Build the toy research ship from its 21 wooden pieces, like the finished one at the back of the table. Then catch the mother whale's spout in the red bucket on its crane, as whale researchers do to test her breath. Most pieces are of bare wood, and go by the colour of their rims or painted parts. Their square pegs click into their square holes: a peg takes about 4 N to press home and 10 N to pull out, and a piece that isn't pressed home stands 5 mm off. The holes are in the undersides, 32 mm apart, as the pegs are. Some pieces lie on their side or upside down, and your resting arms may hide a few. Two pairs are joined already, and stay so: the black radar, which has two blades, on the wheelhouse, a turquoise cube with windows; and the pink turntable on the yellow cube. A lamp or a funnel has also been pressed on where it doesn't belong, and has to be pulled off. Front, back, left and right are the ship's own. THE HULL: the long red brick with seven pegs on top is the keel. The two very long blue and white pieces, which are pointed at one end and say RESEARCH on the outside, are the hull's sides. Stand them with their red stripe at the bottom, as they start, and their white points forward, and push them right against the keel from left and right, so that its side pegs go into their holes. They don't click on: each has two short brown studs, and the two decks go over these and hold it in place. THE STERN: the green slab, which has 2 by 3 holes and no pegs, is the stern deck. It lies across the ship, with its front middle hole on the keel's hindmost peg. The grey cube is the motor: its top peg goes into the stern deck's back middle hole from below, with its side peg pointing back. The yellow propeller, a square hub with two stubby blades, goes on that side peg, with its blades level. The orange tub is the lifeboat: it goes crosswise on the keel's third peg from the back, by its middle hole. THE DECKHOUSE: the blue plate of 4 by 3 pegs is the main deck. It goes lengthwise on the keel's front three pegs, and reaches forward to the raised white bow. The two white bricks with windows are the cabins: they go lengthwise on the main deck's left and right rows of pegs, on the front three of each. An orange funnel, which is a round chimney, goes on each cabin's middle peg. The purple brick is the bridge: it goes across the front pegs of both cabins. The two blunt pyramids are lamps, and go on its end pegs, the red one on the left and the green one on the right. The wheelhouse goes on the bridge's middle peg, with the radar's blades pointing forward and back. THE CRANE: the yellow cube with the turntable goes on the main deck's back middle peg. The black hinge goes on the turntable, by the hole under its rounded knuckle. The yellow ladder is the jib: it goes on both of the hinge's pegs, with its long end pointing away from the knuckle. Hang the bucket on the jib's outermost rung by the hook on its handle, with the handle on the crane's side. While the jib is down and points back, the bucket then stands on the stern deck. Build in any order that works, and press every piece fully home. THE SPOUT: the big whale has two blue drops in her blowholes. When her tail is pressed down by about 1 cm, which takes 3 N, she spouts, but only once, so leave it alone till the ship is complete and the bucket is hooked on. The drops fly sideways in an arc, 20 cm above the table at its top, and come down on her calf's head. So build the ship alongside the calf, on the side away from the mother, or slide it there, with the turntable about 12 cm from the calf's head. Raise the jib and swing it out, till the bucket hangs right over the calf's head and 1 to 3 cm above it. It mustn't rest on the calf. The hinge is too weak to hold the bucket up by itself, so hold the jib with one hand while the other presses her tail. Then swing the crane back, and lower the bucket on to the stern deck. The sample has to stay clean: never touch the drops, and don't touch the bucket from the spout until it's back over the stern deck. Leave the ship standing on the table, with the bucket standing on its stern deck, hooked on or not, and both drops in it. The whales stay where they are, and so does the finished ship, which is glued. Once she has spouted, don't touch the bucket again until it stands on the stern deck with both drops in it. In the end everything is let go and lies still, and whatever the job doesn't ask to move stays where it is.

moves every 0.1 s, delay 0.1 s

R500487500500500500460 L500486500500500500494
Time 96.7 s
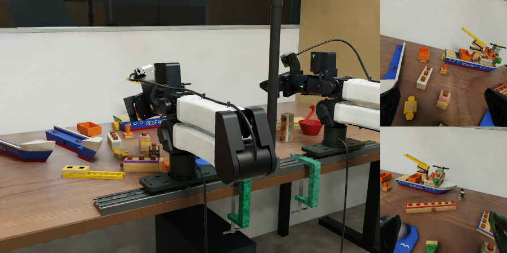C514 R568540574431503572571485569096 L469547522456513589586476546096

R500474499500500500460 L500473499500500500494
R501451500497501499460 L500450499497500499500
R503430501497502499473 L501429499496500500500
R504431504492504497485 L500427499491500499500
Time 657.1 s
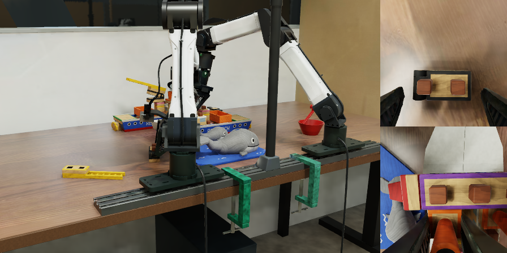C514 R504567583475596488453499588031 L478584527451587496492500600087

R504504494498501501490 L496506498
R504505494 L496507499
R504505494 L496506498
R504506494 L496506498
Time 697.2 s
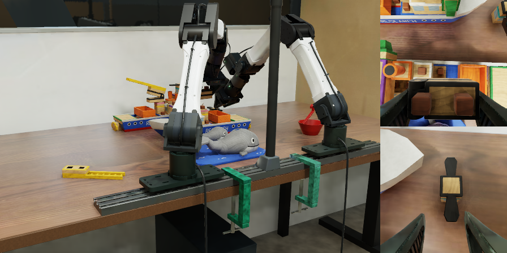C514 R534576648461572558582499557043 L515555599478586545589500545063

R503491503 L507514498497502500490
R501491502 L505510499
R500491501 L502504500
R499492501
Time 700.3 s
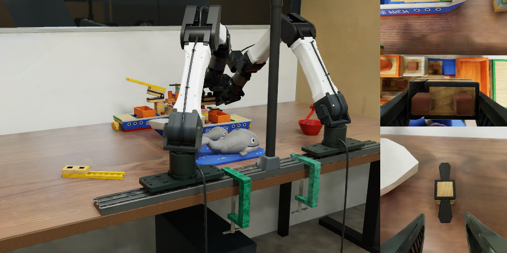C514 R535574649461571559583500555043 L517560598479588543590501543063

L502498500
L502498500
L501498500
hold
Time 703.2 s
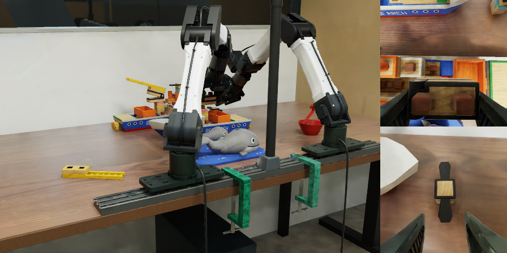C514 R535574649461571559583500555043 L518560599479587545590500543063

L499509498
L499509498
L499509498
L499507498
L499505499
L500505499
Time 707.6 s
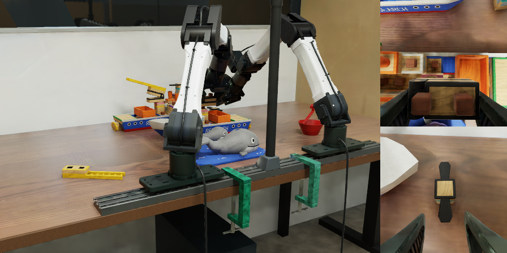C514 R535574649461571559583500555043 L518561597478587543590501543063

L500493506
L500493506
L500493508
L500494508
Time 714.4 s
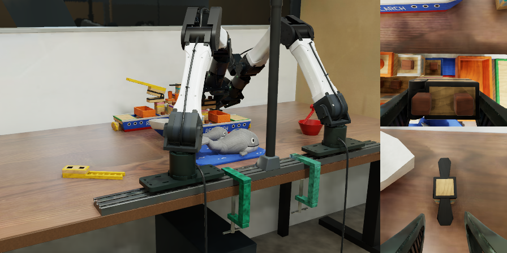C514 R535577650461571558583500555043 L518564598478587544590501543063

R493503512 L500510493497500499490
R493504512 L500513492496500499490
R494504511 L500514492496500499490
R494504511 L500517490495500499490
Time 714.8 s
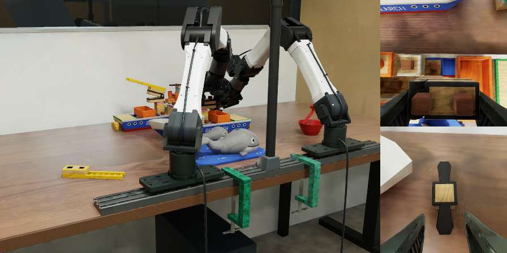C514 R534578652461571559583500555043 L518564598478587544590501543063

R494503512 L500520489494500499490
R493503512 L500521489494500499490
R493503512 L500524487493500499490
R493504512 L500526486492500499490
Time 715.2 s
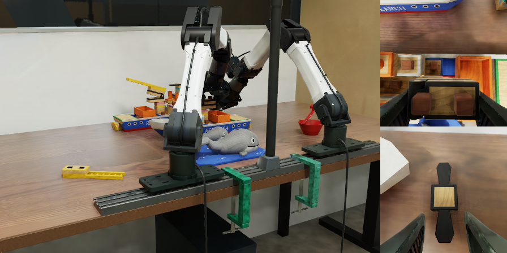C514 R533580653461571559583500555043 L518564598478587544590501543063

R494504511 L500528486491500499490
R494505511 L499530485491500499490
R494505512 L499532484490500499490
R494504512 L499534483489500499490
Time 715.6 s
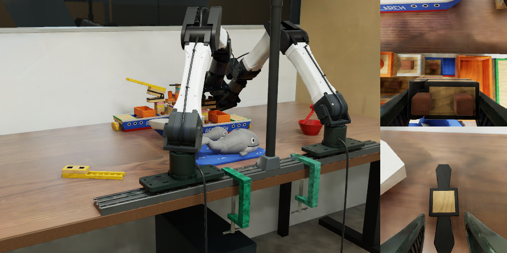C514 R532581655461571559583500555043 L518564598478587544590501543063

R496502510 L499536482489500499490
R497501508 L499539481488500499490
R497500507 L499540480487500499490
R496500507 L499543478487500500490
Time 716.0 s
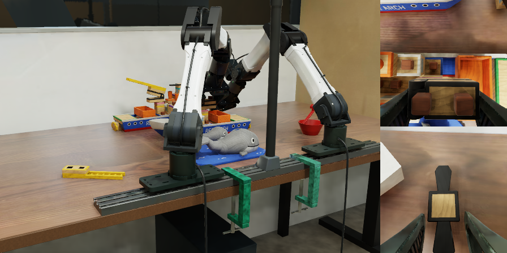C514 R531582656461571559583500555043 L518564598478587544590501543063

R496500507 L499545478486500500490
R498500505 L499546477485500500490
R499501503 L499549476485500500490
R500500502 L499551475484500499490
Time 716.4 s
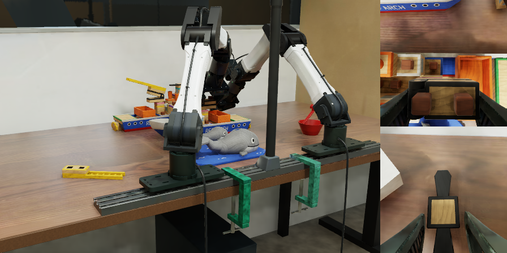C514 R531582657461570560584500555043 L518564598478587544590501543063

L499552475484500500490
L498555473483500500490
L498557472482500500490
L498558471482500500490
L498561470481500500490
L498563468480500500490
L498563468480500500490
L498565467479500500490
L498564467480500500490
L498564468480500500490
L498565467479500500490
L498564467480500500490
L498564468480500500490
L498565467479500500490
L498564467480500500490
L498564467480500500490
L498564467479500500490
L500500500500500500490
hold
L500506497
L500506495
L500505495
L500503495
R500500500500500500477 L500503495497500500523
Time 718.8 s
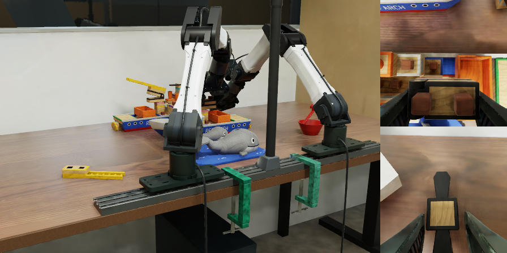C514 R531582657461570560584500554043 L518564598478587544590501543063

R500500500500500500477 L500502496498500500523
R500500500500500500489 L501501498499500500514
R500500500500500500490 L502496501
R500500500500500500490 L502495501
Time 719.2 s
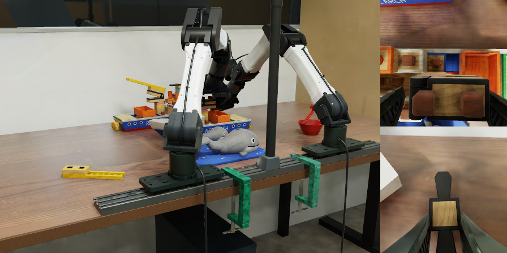C514 R531582657461570560584500554031 L517566597478589541590503543085

L502495501
L502495501
L501495501
R500493500 L503492499
R500486500 L504488498
R500473501 L504485497
R499460501 L506482498
R498445503 L507479498503500498500
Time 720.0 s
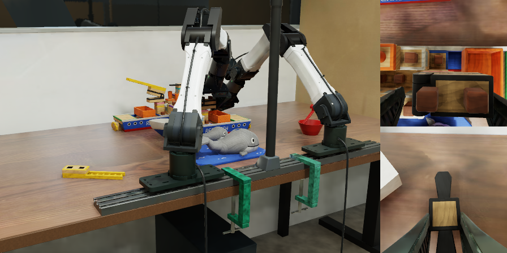C514 R531582657462573557584501554031 L517566595477589539590505543085

R497432505504500503490 L507476497504500498500
R496424506506500504490 L507473498504500498500
R494418504507499504490 L508468495505501498500
R494420500507497503490 L509462495506501498500
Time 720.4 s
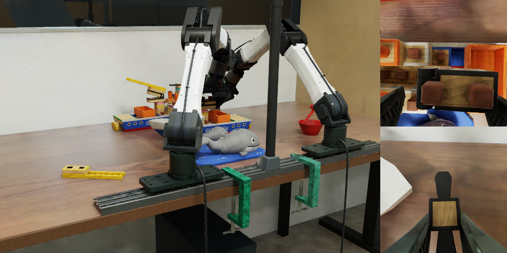C514 R530570658463574556584501554031 L517565594477590536590506544085

R495424497506496503490 L510459493506500498500
R488430486505489501490 L498452488507498499500
R480436475504482499490 L486446486509496499500
R475446470504479499490 L473450484509494500500
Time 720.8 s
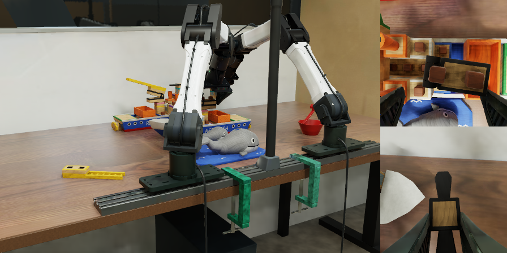C514 R530557656463576553581499558031 L518558591478590537590504544085

R471455469504477501490 L461460481507492501500
R472463468503478501490 L453475480505490502500
R481467476503484502490 L467488484502493501500
R482469477504484502490 L471491484502494501500
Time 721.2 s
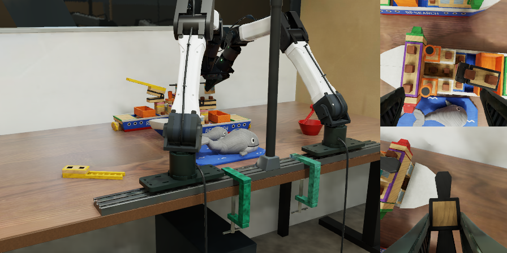C514 R523553650456578545571498571031 L507549587474588540586502551085

R481470474503483502490 L470491483503494501500
R479471470503480501490 L461488480504493501500
R481469476504484502490 L470486485505495501500
R481471475504483503490 L471487483504495502470
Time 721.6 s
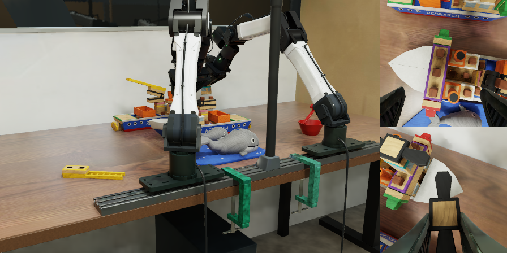C514 R519552644452579538559498581031 L494549582470587539581502559085

R482473473503483503490 L470490479504495502470
R481474469502481502490 L463493475503494503486
R484473474502484503490 L471492480503495503500
R482472474503483504490 L473492479503496503500
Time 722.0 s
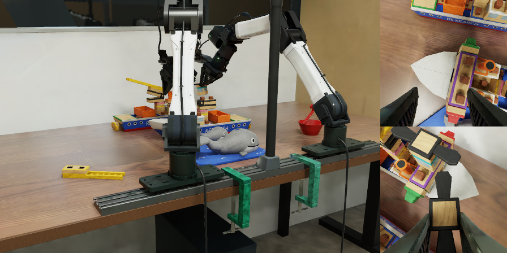C514 R515552639449580531550498587031 L486549578467586538577501564055

R483475471502482503490 L472494476503495503500
R482477467501480503490 L465495470502494503500
R483477473502484504490 L474493477502495502500
R484479472502483504490 L476494476503496503500
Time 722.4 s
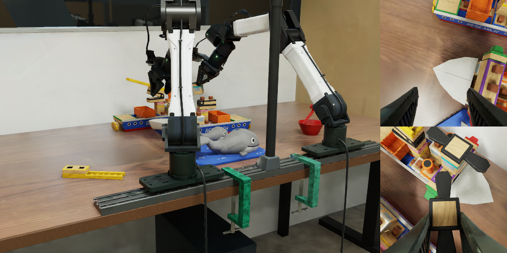C514 R512550633445580523537499593031 L476549572463585537572502569055

R485480470501482504490 L476497472503495503500
R484480466501480504490 L469499465502493503500
R485479472502484504490 L477496474502495503500
R486480470501483504490 L479498474502496503500
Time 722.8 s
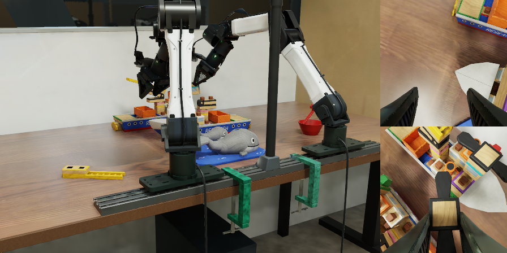C514 R508550627442580515524500597031 L467549564459584535567501575055

R486479468501482505490 L479501470502495503500
R485479465501480505490 L474503462501493503500
R487481471500484505490 L481500472502495503500
R487481470501484506490 L483500471502495503500
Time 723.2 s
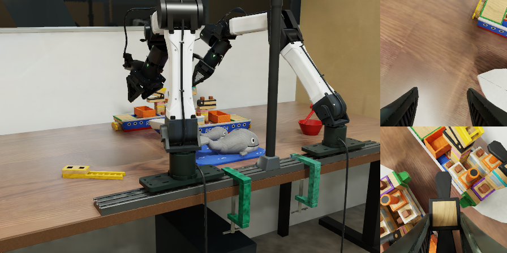C514 R505549620440580506510501599031 L460550555455583533561501579055

R488482468500483506490 L483503467502495503500
R488484462499480505490 L478506460501493503500
R491484467499484505490 L485503471501495503500
R489482468500483507490 L487505470501495503500
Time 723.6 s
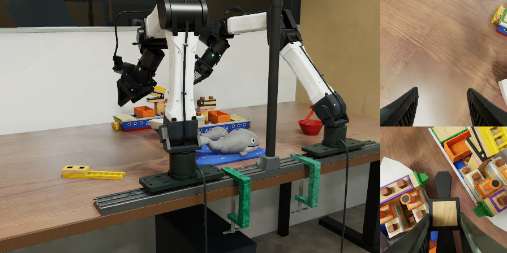C514 R502548612438579496495502600031 L452552545450581531553501585055

R490483466500483507490 L487507466501495504500
R491483461499481507490 L484510457500493504500
R493484465499484506490 L489506469500495503500
R495484464498484506490 L491507469500495503500
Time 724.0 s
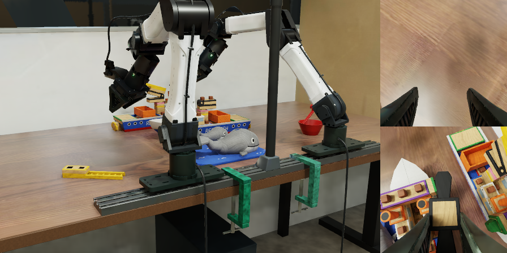C514 R499547607437577489483501599031 L448554536447580528547501588055

R496485462498483506490 L491510465501494503500
R496485457498481507490 L489513457500492504500
R497485463498484507490 L493509468500495503500
R498487466498486506490 L495511469500495503500
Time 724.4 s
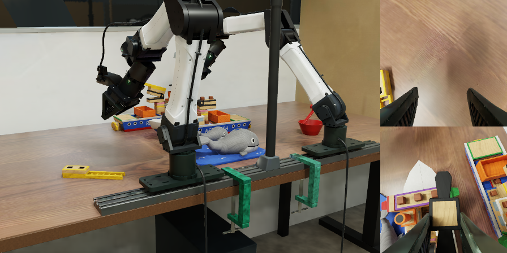C514 R497548600437575479470501596031 L444558526443578524540501592055

R499487469498488506490 L495513465500494503500
R499490467498488506490 L495517457500493503500
R499487471498490506490 L497512469499495503500
R498488476499493506490 L500514470499495503500
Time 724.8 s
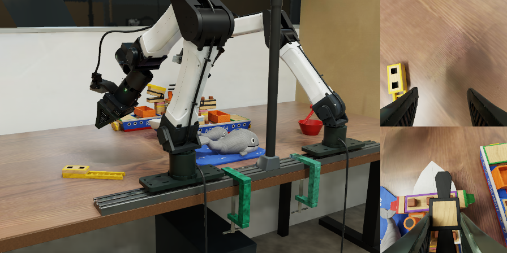C514 R496550595438573472462502592031 L442561515439577520532501595055

R498492479499495506490 L500517467499494503500
R498498480499496504490 L500521457499492503500
R500498480498496503490 L501515469499495503500
R501497480497496501490 L502516472499495503500
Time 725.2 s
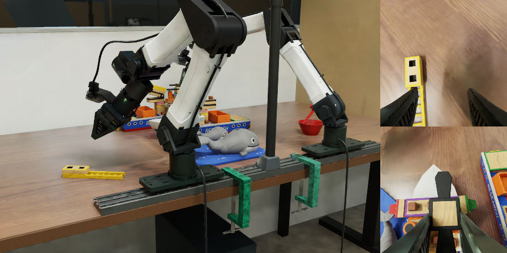C514 R495551594435571473460498592031 L441567503435575514522501597055

R501497480496496500490 L501518473499495503500
R501497481496496500490 L502521470498494502500
R501497481496496500490 L503519474498496502500
R501497481496496500490 L503513482499498502500
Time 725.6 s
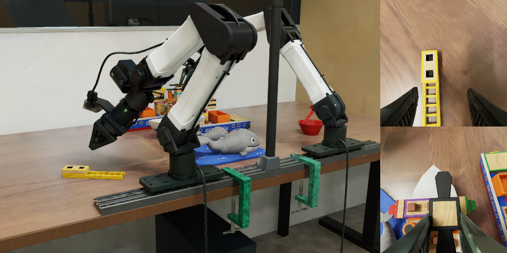C514 R495551594435571473460498591031 L440571496433573510516501599055

R501497483497497500490 L501513488
R501497488498498501490 L498513492499500501500
R501495496 L499516493
R502494503 L501517494498501498500
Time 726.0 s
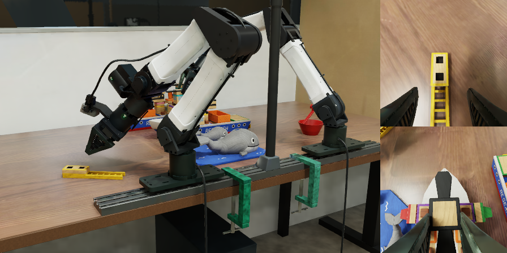C514 R494552588437570467456502590031 L438572493429570508512501599055

R502494505 L503517495498502497500
R502494505 L503516495
R501494505 L502515496500501499500
R500495504 L503514496
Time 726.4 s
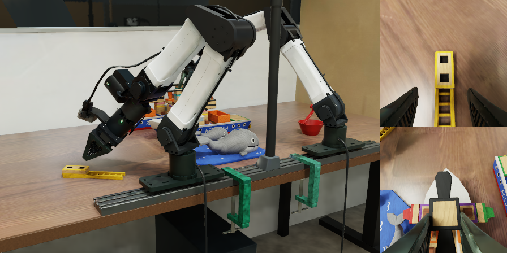C514 R495551587436570467456502590031 L437576491429571506511502599055

R499498503 L505513497499502498500
R500499503 L506509498499502498500
R500500502 L506508499499502498500
R500500502 L506507499
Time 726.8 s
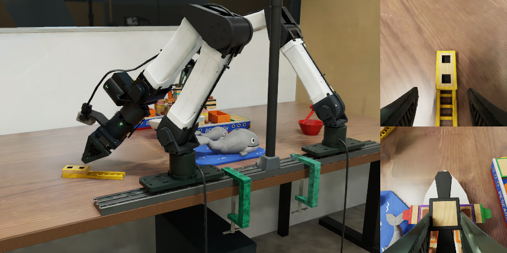C514 R494550588436570468456501590031 L437577491430571506511503599055

R500500502 L506507499
L505506499
L503503500
hold
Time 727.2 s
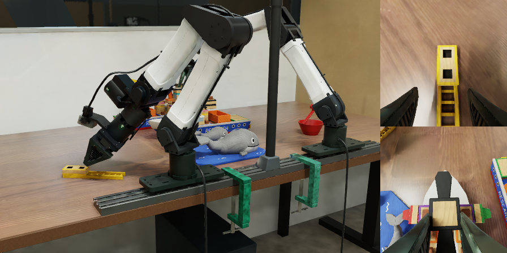C514 R494550588436570468456501590031 L438579490431573506512504599055

hold
hold
hold
hold
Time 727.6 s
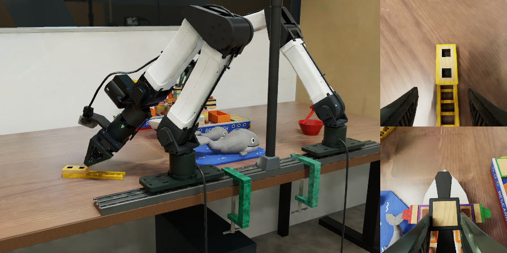C514 R494550588436570468456501590031 L438579490431572506512503599055

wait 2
R499500500
R498501500
R497502499500500499490
R497502499
R496503498
R496503498500501499490
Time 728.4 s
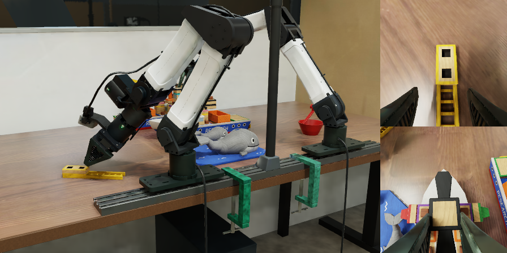C514 R494550588436570469456500590031 L438579490431572506512503599055

R496503498
R497503497
R498503496
R498503496
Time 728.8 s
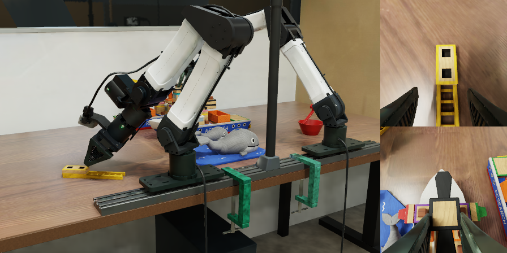C514 R494550589435570470457499590031 L438579490431572506512503599055

R498503496
R498502497
R498502497
R499502497
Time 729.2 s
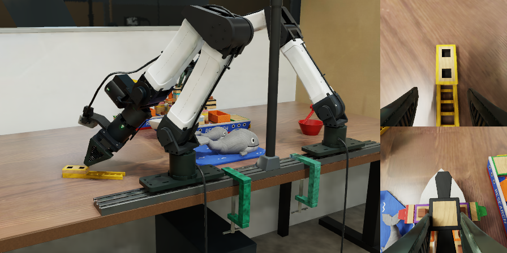C514 R494550589435570471458500591031 L438579490431572506512503599055

R499502497
R499502497
R499502498
R500502499
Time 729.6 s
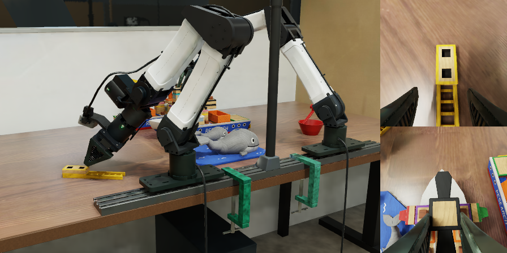C514 R494550589436570470458500591031 L438579490431572506512503599055

hold
R500502500
R500502500
hold
R500502500
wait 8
R500502500
R500503499499499499490
R500503499
R499504498
R498502499
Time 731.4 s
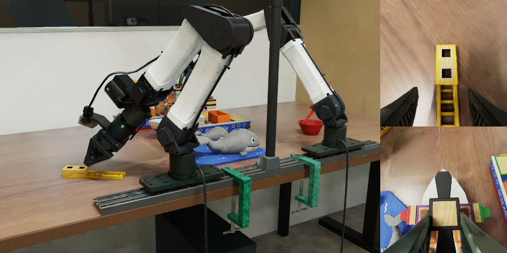C514 R494551588436571469458501591031 L438579490431572506512503599055

R498501498
R499501499
R499501499
hold
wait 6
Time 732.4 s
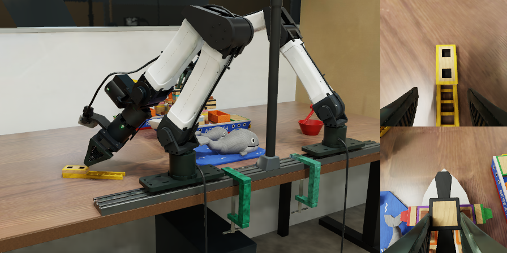C514 R494551588437571469457501590031 L438579490431572506512503599055

hold
hold
R499500500
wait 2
R498501500
R498501500
R499502500
R499503500
R499504500
R500504500499500499490
